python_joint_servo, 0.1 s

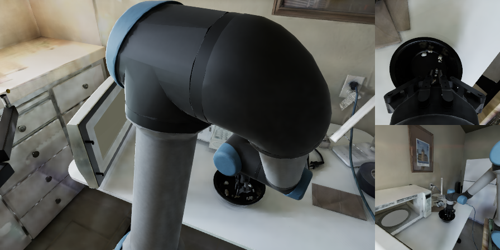R joints -196 -77 133 -145 -90 49, 436 10 49, 0 0 -100, -91 -41 0, 16. Camera -129 -6 728, 75 28 -60, 35 -94 1
arm.servo_j([-3.429, -1.349, 2.318, -2.539, -1.570, 0.862])
arm.gripper.move(0.016)

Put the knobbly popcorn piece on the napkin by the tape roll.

arm.servo_j([-3.430, -1.328, 2.327, -2.568, -1.570, 0.866])
